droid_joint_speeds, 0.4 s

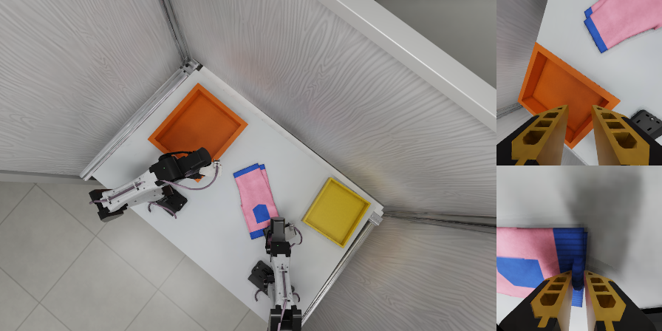R joints 38 78 35 -41 -3 70, 159 -173 19, 5 11 -99, -53 -84 -12, 12. L joints -25 64 67 -72 -4 37, 218 226 209, 36 -7 -93, -82 -51 -27, 29. Camera 235 24 1254, 8 6 -100, 63 -78 0

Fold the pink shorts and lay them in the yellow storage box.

[-0.06, -0.04, 0.12, -0.12, -0.01, -0.19, 1.00, 0.00, 0.00, 0.00, 0.00, 0.00, 0.00, 0.68]
